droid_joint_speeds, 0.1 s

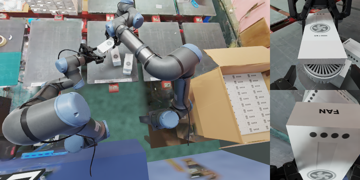R joints -67 -126 -67 -85 124 75, 635 -13 197, -33 47 -82, -82 -57 1, 68. L joints -80 -105 -127 -2 38 47, 580 64 196, 49 -71 -51, -82 -57 0, 88. Camera 79 3 986, 21 -15 -97, -22 -97 11

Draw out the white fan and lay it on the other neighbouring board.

[0.00, 0.00, 0.00, 0.00, 0.00, 0.00, 0.68, -0.02, -0.05, 0.03, 0.05, -0.01, -0.06, 0.00]
